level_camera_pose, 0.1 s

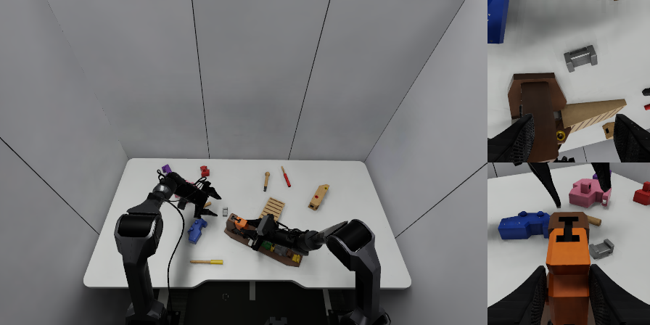R 29 886 415, -86 30 42, 44 0 90, 30. L -90 873 493, 65 76 3, 20 -21 96, 60. Camera 970, 2 77 63, 100 -2 0
R507722354414530542544500590030 L478718373565576503520479596060

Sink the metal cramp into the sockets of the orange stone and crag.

R507722354414530542544500590000 L477724376568573500511490599060
